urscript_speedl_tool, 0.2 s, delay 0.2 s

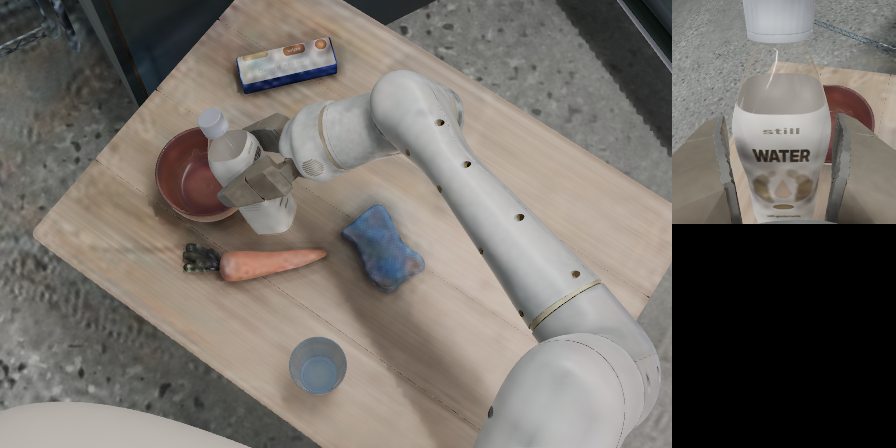R -133 1117 465, -83 56 -1, 18 28 94, 72. Camera 1311, 0 94 33, 100 0 0

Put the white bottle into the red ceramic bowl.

speedl(in_tool([0.128, 0.067, 0.057, -0.24, 0.63, -0.45]), a=5)
rq_move(190)
